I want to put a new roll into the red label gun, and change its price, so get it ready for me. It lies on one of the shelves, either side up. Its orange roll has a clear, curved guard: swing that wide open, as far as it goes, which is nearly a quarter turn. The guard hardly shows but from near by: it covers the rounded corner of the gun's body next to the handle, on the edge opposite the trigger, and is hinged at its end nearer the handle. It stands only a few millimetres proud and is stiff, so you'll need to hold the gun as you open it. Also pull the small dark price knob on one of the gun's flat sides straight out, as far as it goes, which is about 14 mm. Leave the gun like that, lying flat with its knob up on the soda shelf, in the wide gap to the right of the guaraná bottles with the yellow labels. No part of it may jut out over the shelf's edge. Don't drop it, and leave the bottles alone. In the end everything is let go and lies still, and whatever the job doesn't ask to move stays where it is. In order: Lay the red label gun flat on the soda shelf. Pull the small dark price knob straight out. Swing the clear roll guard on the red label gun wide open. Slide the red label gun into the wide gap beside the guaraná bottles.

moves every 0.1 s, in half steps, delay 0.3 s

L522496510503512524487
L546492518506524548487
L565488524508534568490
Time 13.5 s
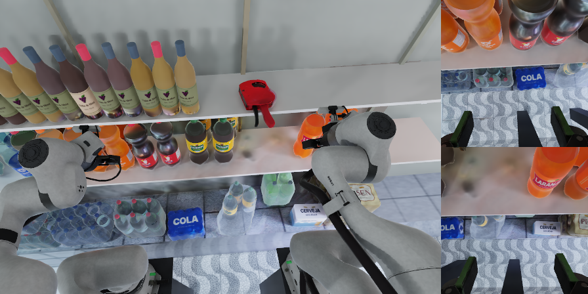C555 R588685378495588547600500510086e588640228 L389687363495588546600502507085e417640215

L576486528510538577500
L578484527512540578500
L574484525512542578500
L574482525509542578500
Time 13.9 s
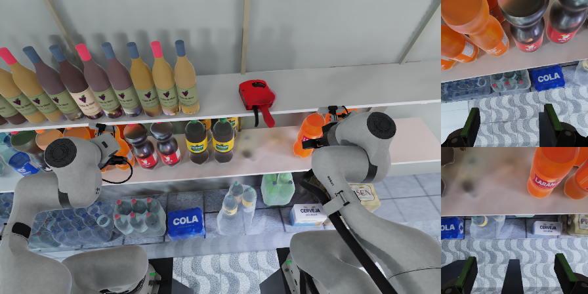C555 R588685378495588547600500510086e588640228 L396686366478584550596528494073e419641215

L574482525509542578500
L575480524507542580500
L575482524505542580500
L575480524503542581500
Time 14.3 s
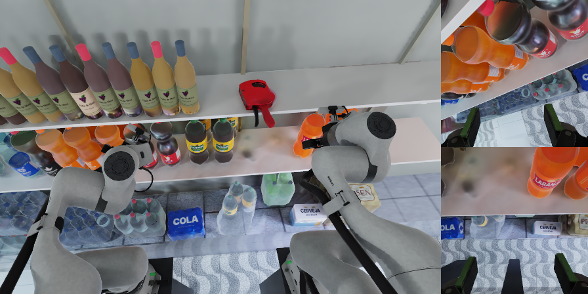C555 R588685378495588547600500510086e588640228 L408684370458569560573564478073e423643213

L574480525502542582500
L571478525500540584500e540518499
L570476526500538584500e545518502
L572476526497538583500
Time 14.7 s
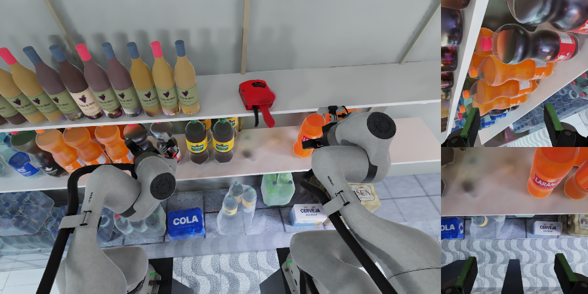C555 R588685378495588547600500510086e588640228 L421681374449548571536587467073e428646213

L576476528497536583500
L579472528496534585500
L582468528497534586500
L584466527497532589500
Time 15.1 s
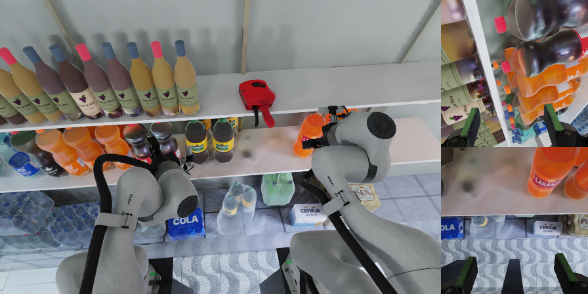C555 R588685378495588547600500510086e588640228 L433680378449524583485592464073e434648213

L585466525497530589500
L588466523496528590500e556536506
L591468520496526590500e553536508
L595470519494524592500
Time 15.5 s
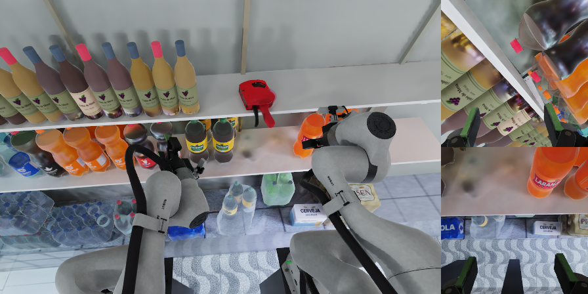C555 R588685378495588547600500510086e588640228 L446677381458506590442575468073e441652214

L600474518494520592500
L602476518495518593500
L605478515495516593500
L610480514494512595500
